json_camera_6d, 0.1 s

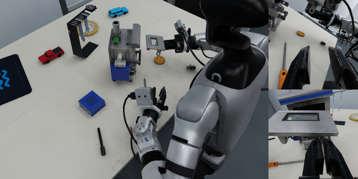R 92 -167 866, -99 9 8, 0 -68 74, 6. L 82 0 760, 30 -72 62, 86 -8 -51, 30. Camera 711, 0 -61 -79
{"right": {"position": [0.092, -0.167, 0.866], "rotation": [-0.116, -0.732, -0.672, -0.001, -0.676, 0.737], "gripper": 0.006}, "left": {"position": [0.082, 0.000, 0.760], "rotation": [-0.416, -0.684, -0.599, 0.858, -0.077, -0.507], "gripper": 0.030}}

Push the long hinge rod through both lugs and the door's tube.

{"right": {"position": [0.082, -0.172, 0.877], "rotation": [-0.240, -0.630, -0.738, 0.055, -0.768, 0.638], "gripper": 0.000}, "left": {"position": [0.071, 0.019, 0.769], "rotation": [-0.287, -0.766, -0.575, 0.934, -0.089, -0.347], "gripper": 0.035}}
